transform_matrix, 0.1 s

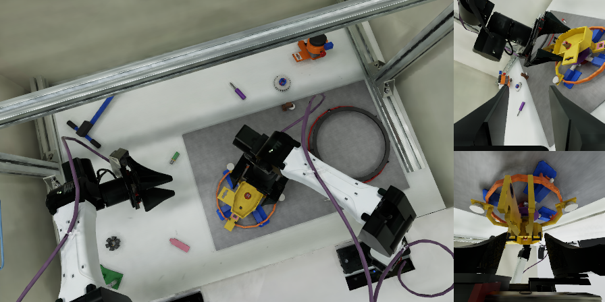R 263 -7 95, -20 19 -96, -74 -67 2, 86. L 331 191 210, 11 -94 -32, -57 21 -80, 50. Camera 233 70 956, 18 -5 -98, -28 -96 0
right matrix: 0.639 -0.743 -0.197 0.263 -0.718 -0.669 0.194 -0.007 -0.276 0.018 -0.961 0.095; gripper: 0.086
left matrix: -0.815 -0.570 0.109 0.331 -0.271 0.208 -0.940 0.191 0.513 -0.795 -0.323 0.210; gripper: 0.050

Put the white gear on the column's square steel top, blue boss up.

right matrix: 0.648 -0.738 -0.189 0.267 -0.711 -0.675 0.197 -0.012 -0.273 0.007 -0.962 0.131
left matrix: -0.814 -0.571 0.108 0.331 -0.271 0.209 -0.940 0.191 0.513 -0.794 -0.325 0.210
